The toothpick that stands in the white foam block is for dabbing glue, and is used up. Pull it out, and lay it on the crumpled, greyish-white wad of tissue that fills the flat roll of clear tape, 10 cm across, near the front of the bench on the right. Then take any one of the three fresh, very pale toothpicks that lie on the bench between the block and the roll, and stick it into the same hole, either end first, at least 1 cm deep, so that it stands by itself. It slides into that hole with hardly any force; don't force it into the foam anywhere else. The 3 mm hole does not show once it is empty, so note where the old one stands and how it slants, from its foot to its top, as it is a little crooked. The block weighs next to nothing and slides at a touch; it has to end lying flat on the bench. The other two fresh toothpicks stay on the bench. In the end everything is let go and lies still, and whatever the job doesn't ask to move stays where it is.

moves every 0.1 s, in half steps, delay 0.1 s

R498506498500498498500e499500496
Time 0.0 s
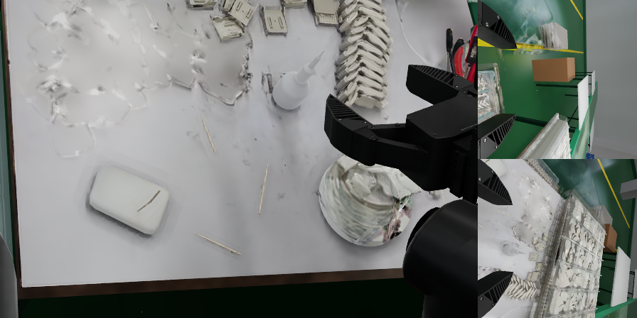C558 R588670360460559570587499550094e600680258 L421668360502526596600499498095e425699240

R487524496497494496500e499502484
R474550488493488495500e497502466
R460570478493482493500e496500450
R449582470493478493500e494498434
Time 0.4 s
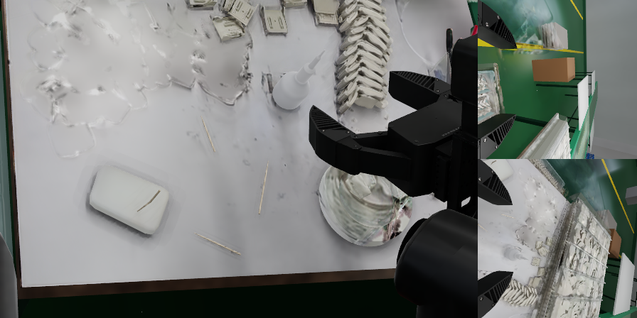C558 R585676359458561567583497555094e600680253 L421668360502526596600499498095e425699240

R437590459491476497500e492492426
R425590451494476503500e493486416
R418582442498478511500e489476407
R417568434501484516500e489468405
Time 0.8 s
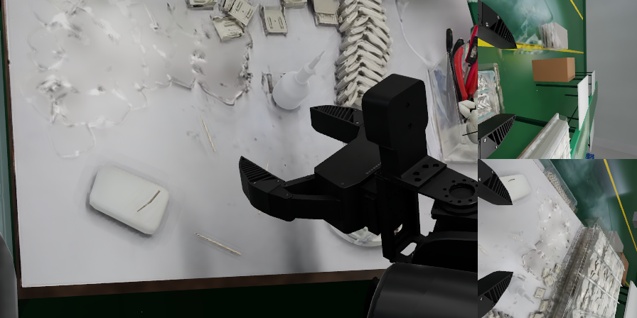C558 R570692351447563558573498569094e598678238 L421668360502526596600499498095e425699240

R421550434501492522500e489458405
R429532434502498526500e487450409
R444514440502506528500e486446415
R461502447501514530500e486442423
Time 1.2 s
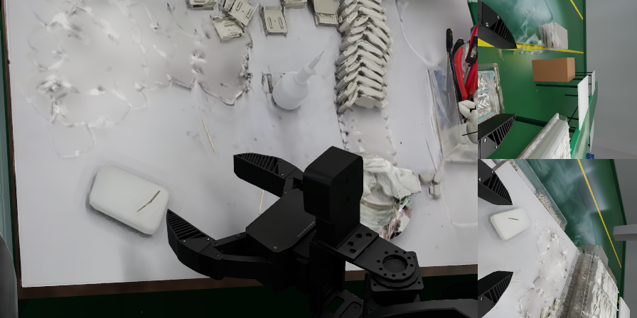C558 R555700339435550557569507572094e596669220 L421668360502526596600499498095e425699240

R479494459500518528500e487440433
R495490468500522524500e489444445
R506490475499522520500e489450455
R507492481498516514500e491462469
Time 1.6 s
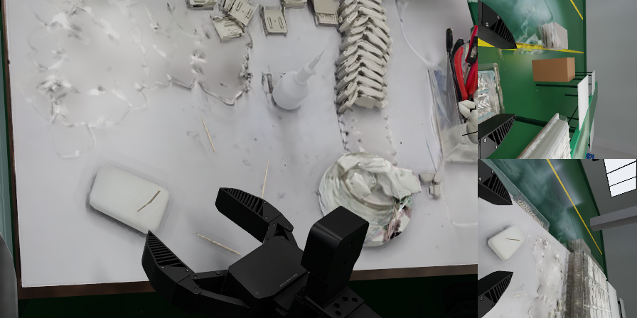C558 R551697333436536568576520561094e593659207 L421668360502526596600499498095e425699240

R506498489499510508500e495478483
R501500496e497490492
hold
hold
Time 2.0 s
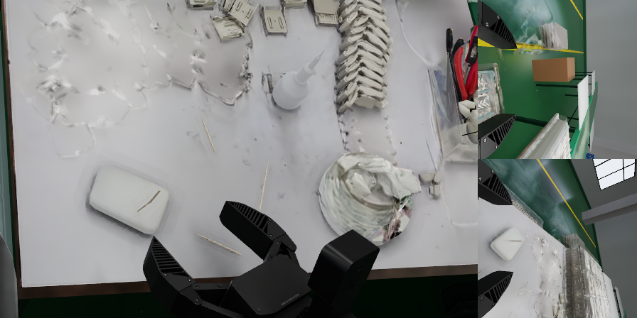C558 R552696331438533572579524557094e592654204 L421668360502526596600499498095e425699240

hold
hold
hold
hold
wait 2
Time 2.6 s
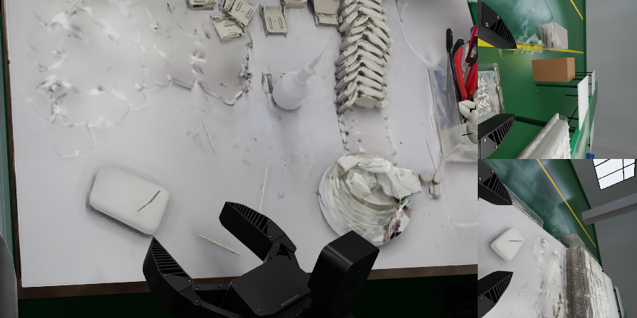C558 R552697331438533572579525557094e592654204 L421668360502526596600499498095e425699240

hold
hold
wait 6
R497502507509508507495
R494506513520516513495
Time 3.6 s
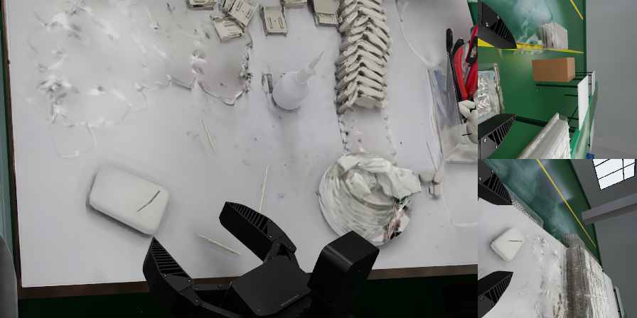C558 R552696331439531573579524556094e591655203 L421668360502526596600499498095e425699240

R490512514521518515500
R488510514519516515500e482522503
R488506514516514512481e504512512
R487512510512510510482
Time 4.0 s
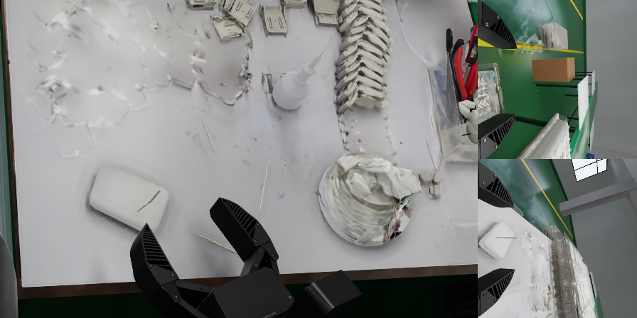C558 R551698334447514584584524549088e583661202 L421668360502526596600499498095e425699240

R490508512511508508461
R492506511511508506470e509516517
R492502511509504505462e527504520
R489506508505500503475
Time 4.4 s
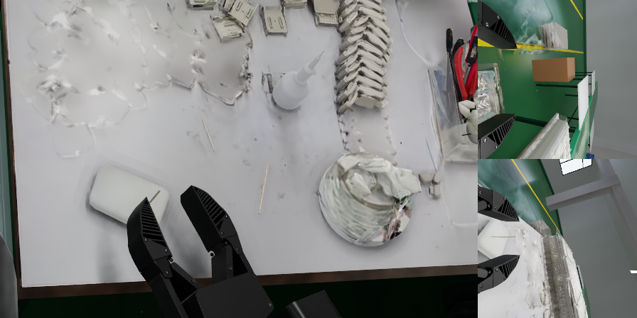C558 R550699336452504588586525545049e583664204 L421668360502526596600499498095e425699240

R493500507503502504469
R495498507502502502480e520500513
R499498504502500500474e524496512
R496502501500498500483
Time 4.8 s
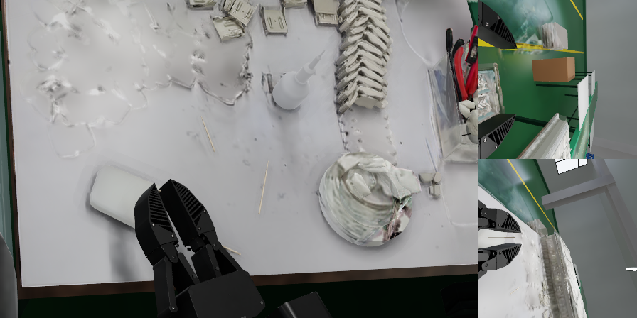C558 R549699337454502589586526544013e585665206 L421668360502526596600499498095e425699240

R498502500500500500491
hold
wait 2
R500494502
R502488502
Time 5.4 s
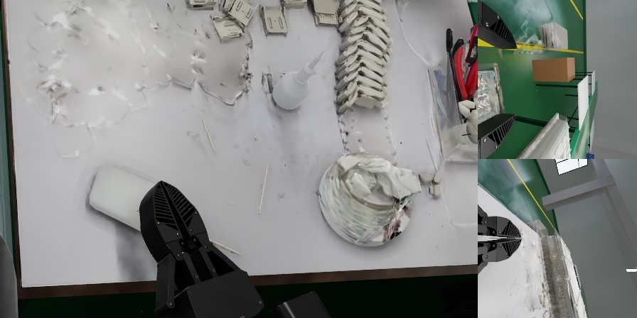C558 R549699337453502588586526545001e587664206 L421668360502526596600499498095e425699240

R502482502
R504482501e527480506
R507474503e532478507
R505468503
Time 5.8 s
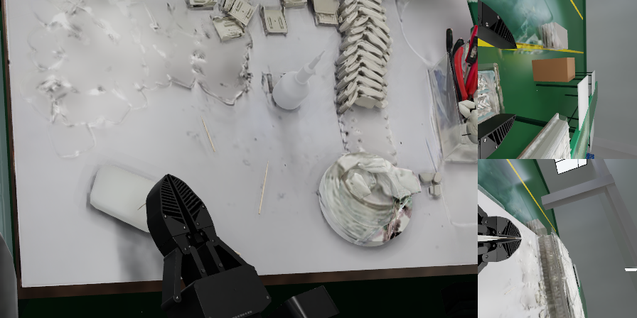C558 R550696338454501589586526544001e590662207 L421668360502526596600499498095e425699240

R513456504495494493500
R521444505492490485500
R534434509490484477500
R544438511485480472500
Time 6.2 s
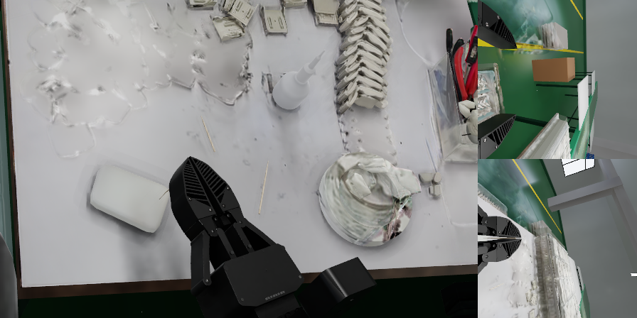C558 R554686339450509586585523547001e598652208 L421668360502526596600499498095e425699240

R551436512485478468500
R551436512487478468500
R553436514487480468500
R553436516485480468500
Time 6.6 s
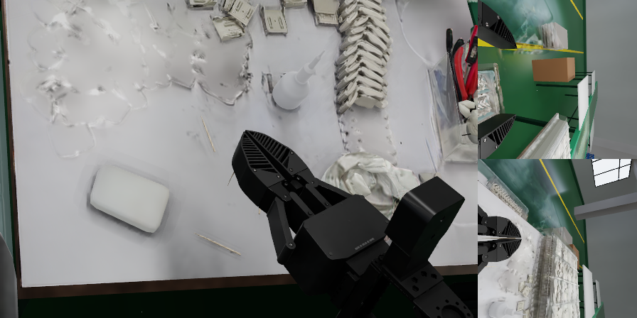C558 R564674342441529576581512558001e609635212 L421668360502526596600499498095e425699240

R532460511493488481500
R511486506501498492500
hold
hold
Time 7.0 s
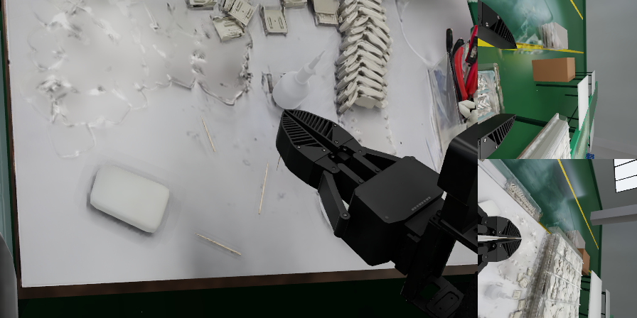C558 R569667344440539570578506563001e613627216 L421668360502526596600499498095e425699240

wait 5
R502506500498496498500e503498506
R506522497494490489500e511494517
R512542498492480477500e521488533
R520558497487472470500e531482552
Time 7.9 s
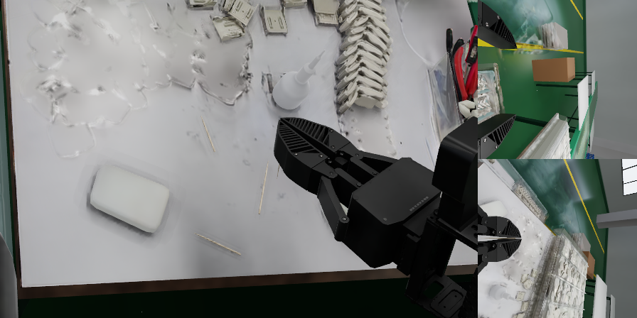C558 R570671343439545565574503567001e615626219 L421668360502526596600499498095e425699240

R532572499482468462500e535480565
R547578501479466455500e535480578
R561578504476464453500e532482588
R571570511474466453500e527486595
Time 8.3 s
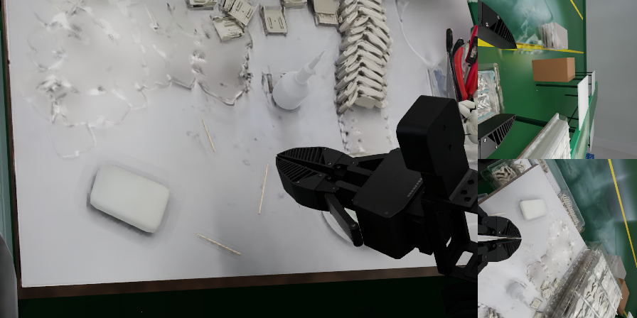C558 R578687342443571542555494584001e621622233 L421668360502526596600499498095e425699240

R578562520474472453500e521490596
R577548526477476455500e515494595
R569536529478480461500e508498590
R560524531481484467500e503502581
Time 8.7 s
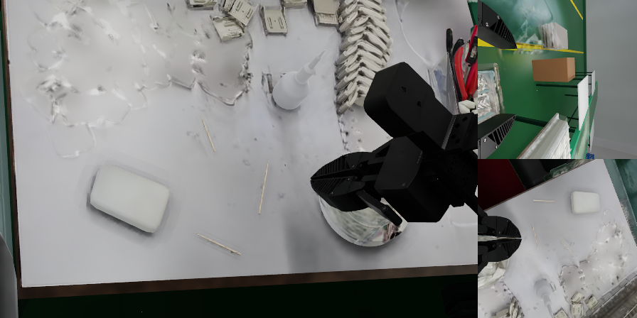C558 R594699345465592517534496594001e625620252 L421668360502526596600499498095e425699240

R547516531485490472500e501504567
R532508525491494479500e498506549
R517504516494496489500e498504529
R505502507e498502512
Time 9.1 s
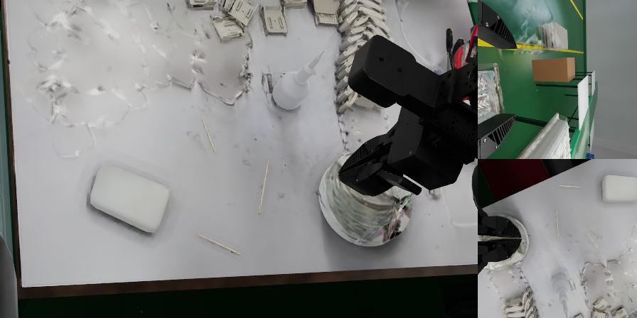C558 R603702350483598506527499596001e625621264 L421668360502526596600499498095e425699240

hold
hold
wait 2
R502508502
R509516503
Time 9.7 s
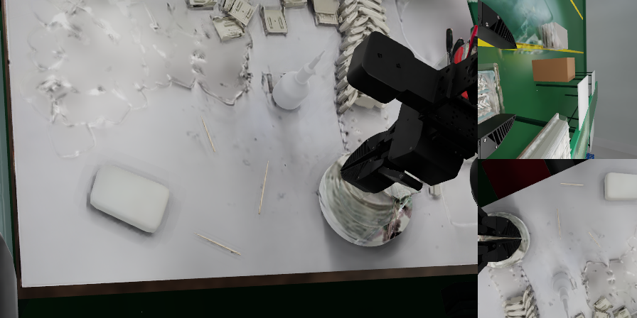C558 R604703351483598505527500596001e625621265 L421668360502526596600499498095e425699240

R506514501
R504510501
R503510504
R502508502498498500523
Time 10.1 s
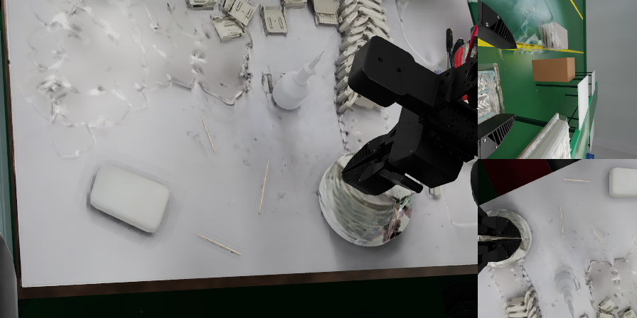C558 R605705351484599505527500596001e625621266 L421668360502526596600499498095e425699240

R500504498498498500523
R496490501500500500518
R494480501500500502506
R481462505
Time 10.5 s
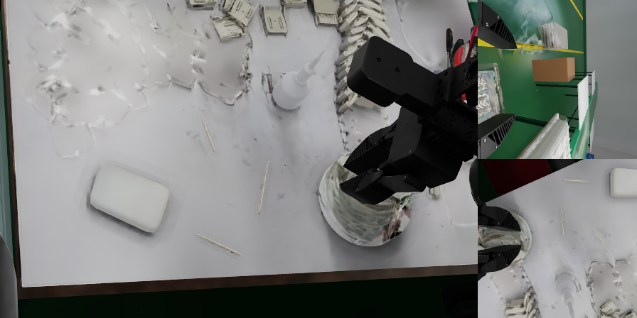C558 R605705351483599504526501597022e625622267 L421668360502526596600499498095e425699240

R467448507
R475464508
R491486507
hold
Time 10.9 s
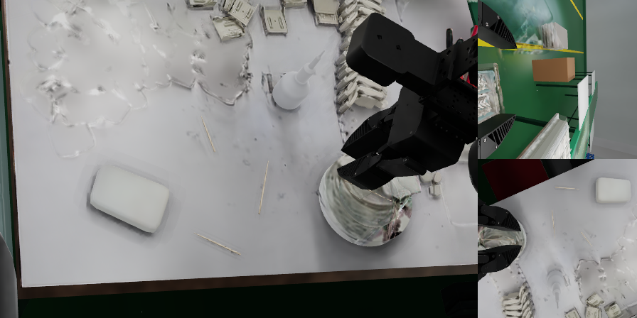C558 R601698352483598504526501597022e625621267 L421668360502526596600499498095e425699240

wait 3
R488500504e501500504
R465506510503504504500e500504510
R433514511503506508500e497506521
R408520507503506508500e497508529
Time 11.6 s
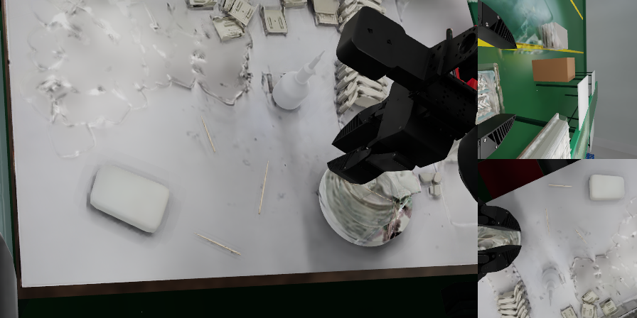C558 R596699353481598506529500596022e625622269 L421668360502526596600499498095e425699240

R396526494501508506500e494510537
R395532476498508502500e492508542
R404532459495504495500e489508544
R422532440492500487500e487506547
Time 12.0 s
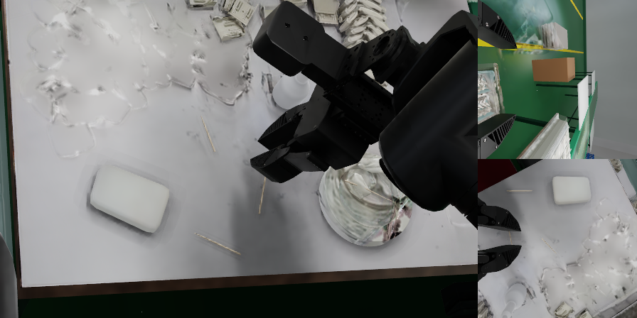C558 R577704351480598508536500593022e623623276 L421668360502526596600499498095e425699240

R444530430491496483500e487504543
R468524426491494479500e488502538
R485516432493492479500e487498534
R493508446495492483500e490496526
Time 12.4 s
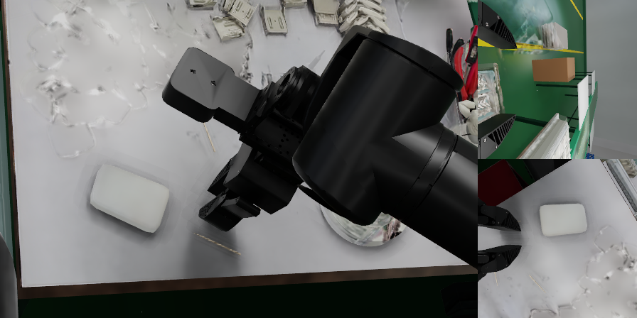C558 R567710338493600502534501594022e621624285 L421668360502526596600499498095e425699240

R501504467498494488500e494498515
R500502488499496494500e497500507
R499502496
hold
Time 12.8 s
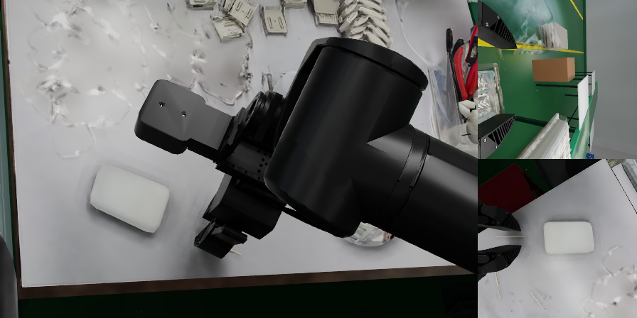C558 R567711332500600500531500595022e620624288 L421668360502526596600499498095e425699240

hold
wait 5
R500502498500500500493
R500506498500500500493
R500508498500500500495
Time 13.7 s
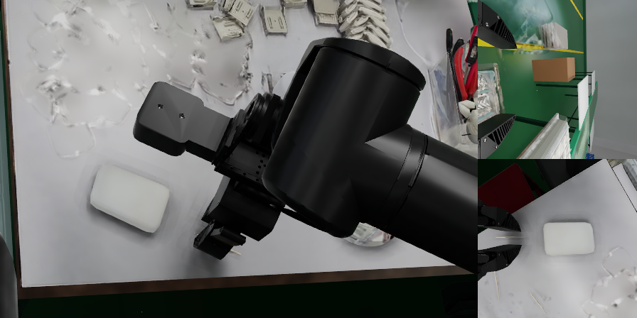C558 R567711332500600500531500595019e619624288 L421668360502526596600499498095e425699240

R499508496
R500506498
R500506498
R500506500
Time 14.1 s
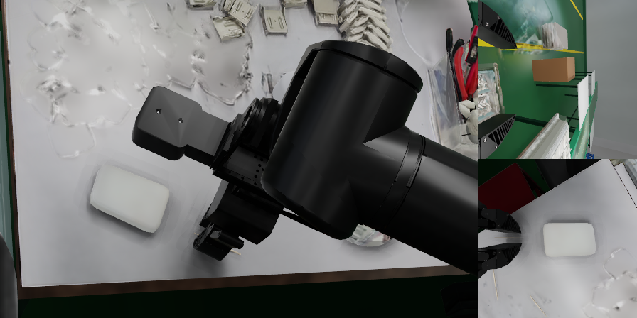C558 R567713331501600500531500595016e619624288 L421668360502526596600499498095e425699240

R500506500
R498506500
R498506498
R498504498
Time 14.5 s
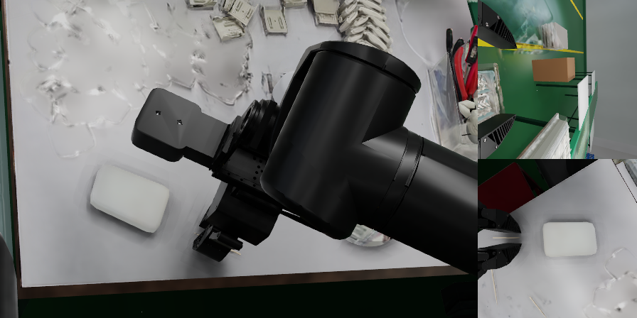C558 R567713331501600500531500595016e619624288 L421668360502526596600499498095e425699240

R500500500
hold
hold
hold
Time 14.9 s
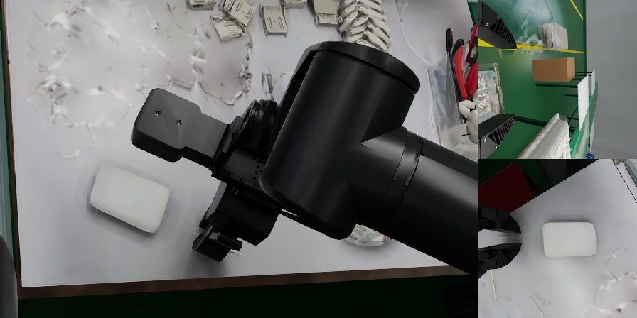C558 R567714331501600500531500595016e619624288 L421668360502526596600499498095e425699240

R500500500500500500484
R500500500500500500484
R500500502502500500491
hold
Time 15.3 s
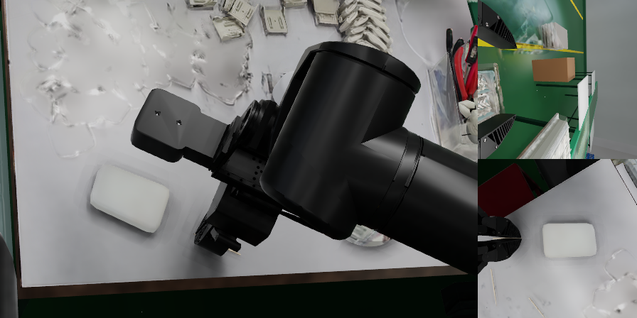C558 R567713331500600500531500595000e619624288 L421668360502526596600499498095e425699240

hold
hold
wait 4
R500492500e500498500
R500476498e501496496
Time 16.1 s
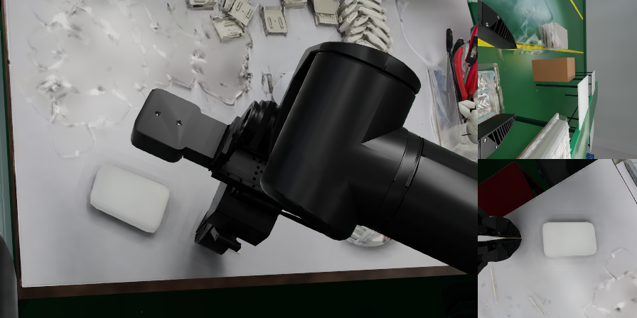C558 R567713331500600500531500595000e619624288 L421668360502526596600499498095e425699240

R500470500498500500500e503494495
R499482506e502496498
R499494506
hold
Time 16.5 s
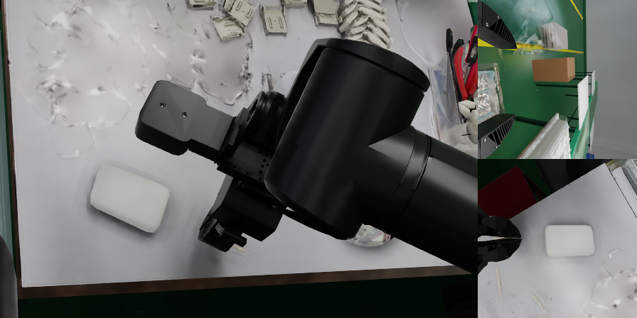C558 R567710331500600499531501595000e620624287 L421668360502526596600499498095e425699240

hold
hold
R501494504505502503508
R499492504507504509500
R497486505511510517500
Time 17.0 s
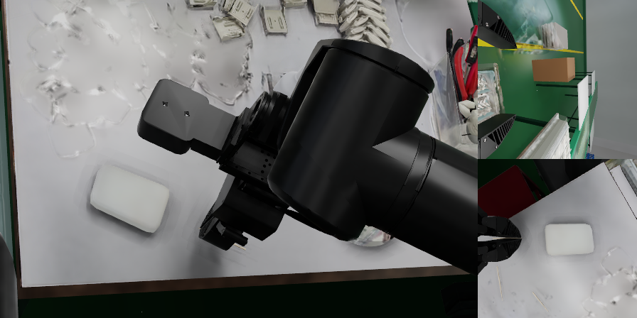C558 R567709331498600501532500595000e621624285 L421668360502526596600499498095e425699240

R493480507514514522500
R491476509519516527500
R489474510521518529500
R489476508519518529500
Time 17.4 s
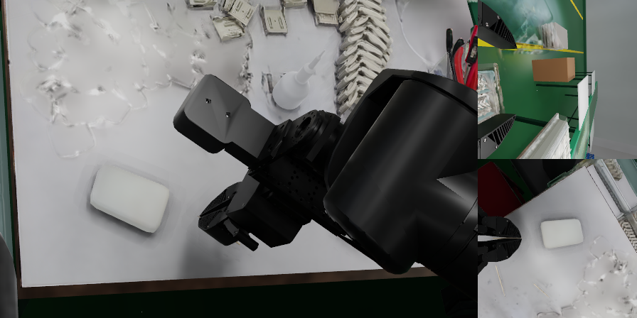C558 R565705333482597513542496591001e624624270 L421668360502526596600499498095e425699240

R485478508519518531500
R485480506519518531500
R483482507519518529500
R481484505519520529500
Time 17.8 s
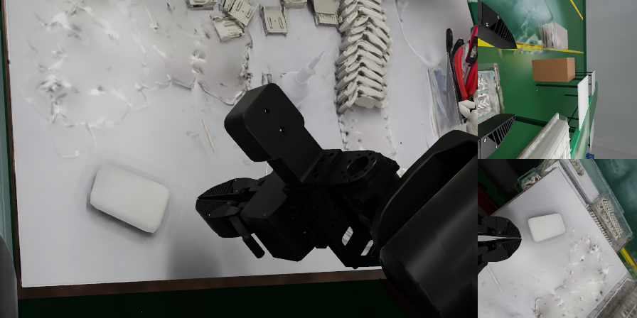C558 R562701335464588530555494584001e625626250 L421668360502526596600499498095e425699240

R481486505519518531500
R480488503519518531500
R482490503519520531500
R480492501517518532500
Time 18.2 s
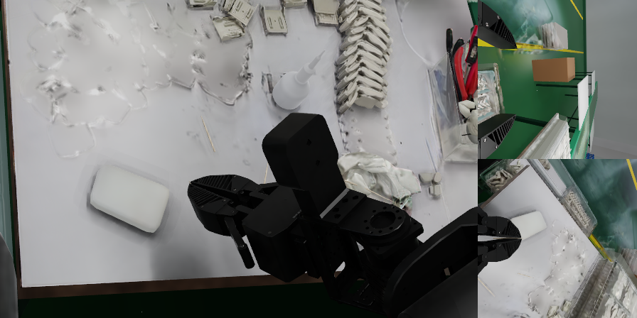C558 R558697337451572548567496574001e621629234 L421668360502526596600499498095e425699240

R480496501517518530500
R488500502511512518500
R490502500509510519500
R488496504516512522500e481516473
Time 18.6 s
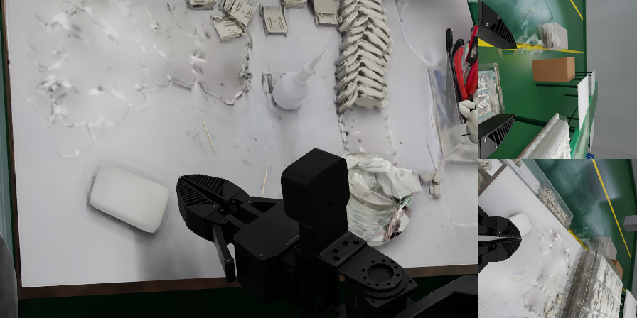C558 R555696337445557561574501567001e617633224 L421668360502526596600499498095e425699240

R490502500511512518500
R489504498509512519500
R490500500514512522500
R491504497511512520500
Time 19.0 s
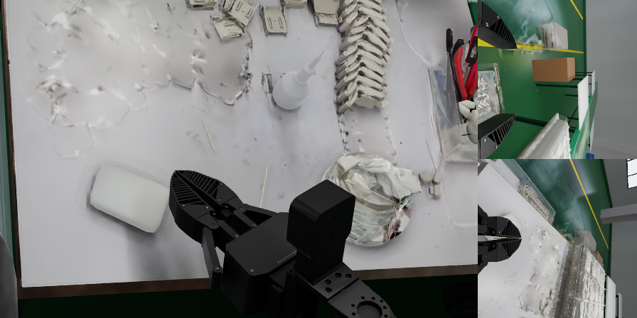C558 R553695338443542571579506560001e613637219 L421668360502526596600499498095e425699240

R491506497509512519500
R492504499511510518500
R492504499511510518500
R494504501508508513500
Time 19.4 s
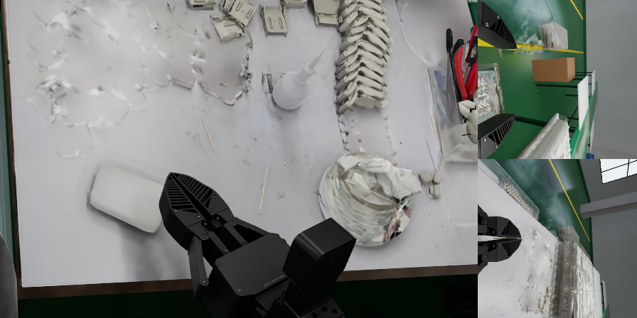C558 R551696338444528578583512555001e609644215 L421668360502526596600499498095e425699240

R496504499508508513500
R496502499510510515500
R495508497509510517500
R494506499509508517500
